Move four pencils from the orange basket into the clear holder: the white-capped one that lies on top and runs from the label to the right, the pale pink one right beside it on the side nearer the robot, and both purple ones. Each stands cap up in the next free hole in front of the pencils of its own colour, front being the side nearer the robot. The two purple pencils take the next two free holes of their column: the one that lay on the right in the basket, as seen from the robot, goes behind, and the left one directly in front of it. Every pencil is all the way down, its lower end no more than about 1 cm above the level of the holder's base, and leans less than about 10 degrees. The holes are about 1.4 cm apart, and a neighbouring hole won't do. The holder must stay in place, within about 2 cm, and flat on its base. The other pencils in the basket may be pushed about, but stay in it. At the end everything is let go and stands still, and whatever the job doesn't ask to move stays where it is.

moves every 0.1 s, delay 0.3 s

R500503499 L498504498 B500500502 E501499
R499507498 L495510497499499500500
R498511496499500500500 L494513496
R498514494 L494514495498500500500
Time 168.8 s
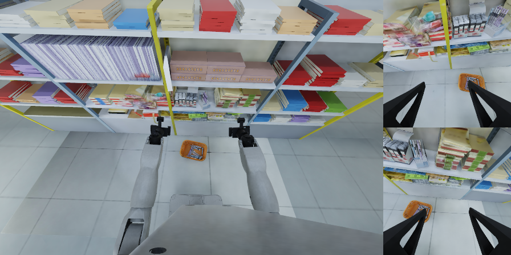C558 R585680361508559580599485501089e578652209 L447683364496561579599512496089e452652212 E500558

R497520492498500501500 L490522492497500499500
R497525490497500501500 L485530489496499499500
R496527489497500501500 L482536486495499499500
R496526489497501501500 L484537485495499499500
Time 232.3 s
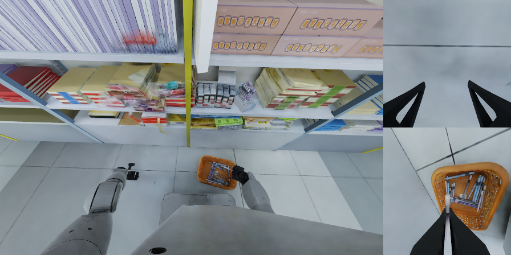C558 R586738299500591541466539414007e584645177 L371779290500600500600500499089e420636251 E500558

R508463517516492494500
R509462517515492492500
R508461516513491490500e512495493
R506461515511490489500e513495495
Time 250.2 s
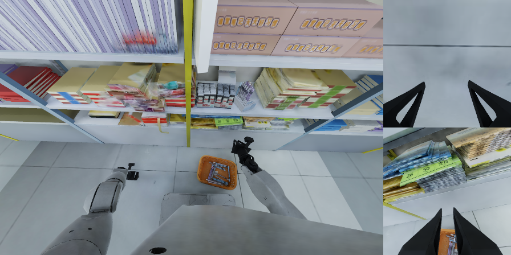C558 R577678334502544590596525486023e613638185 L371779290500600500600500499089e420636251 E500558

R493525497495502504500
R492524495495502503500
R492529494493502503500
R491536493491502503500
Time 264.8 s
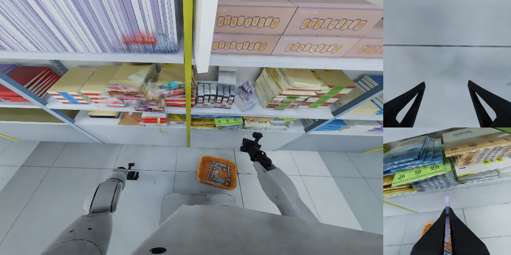C558 R588667334502552585598514489007e616636183 L371779290500600500600500499089e420636251 E500558

R514444511506496494500
R514443511506497495500e514495512
R512440511506498495500e510498514
R508440510506498496500
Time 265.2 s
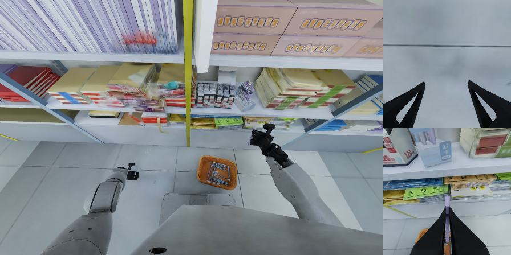C558 R595645337502545589600506495007e624631185 L371779290500600500600500499089e420636251 E500558

R502443507504498498500
R502444506503499499500
R500455506503500500500
R498467504e515492518
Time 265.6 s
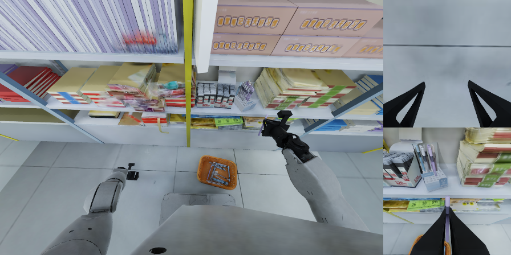C558 R599621341502539592600500498007e629629191 L371779290500600500600500499089e420636251 E500558

R499485502e515491510
R500495501
hold
hold
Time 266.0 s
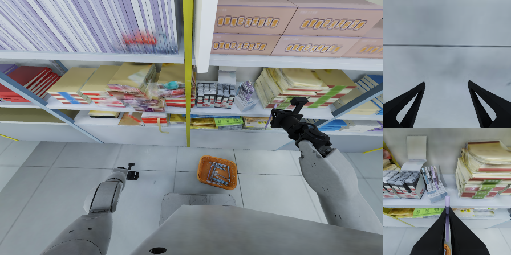C558 R600605342502537593600500498007e632628198 L371779290500600500600500499089e420636251 E500558

hold
R497497507503497500500
R495493514505495500500
R495487524508491500500
R497483531510489500500e524481521
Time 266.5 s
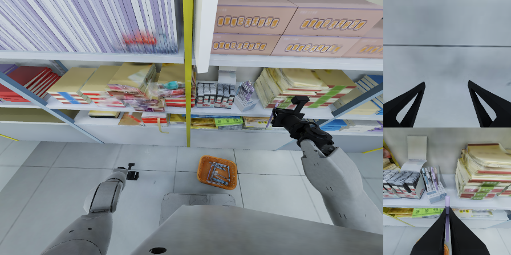C558 R600604342501536593600500499007e636626199 L371779290500600500600500499089e420636251 E500558

R497481533511489500500e522482524
R497481533511489500500
R500487522507494500500
R500488522507494501500
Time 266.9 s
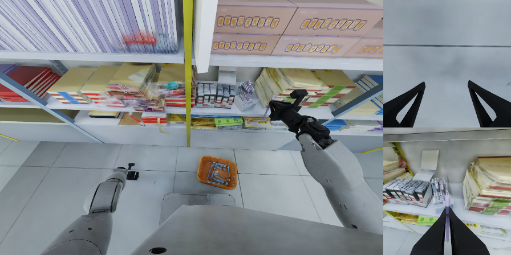C558 R596598351486525596599501514007e640622204 L371779290500600500600500498089e420636251 E500558

R495485527509490502500
R498489521506493501500
R501488525508497501500
R493489530511495503500
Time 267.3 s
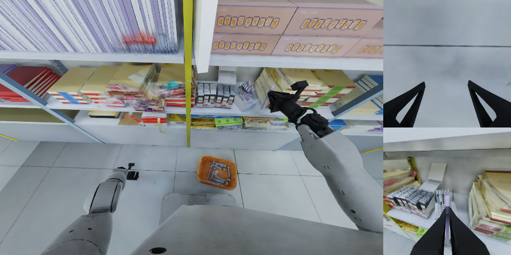C558 R593593361473513595596501528007e644619212 L371779291500600500600500498089e420636251 E500558

R494495524507496503500
R499502519506500503500
R496509517507500502500
R497512513504500501500
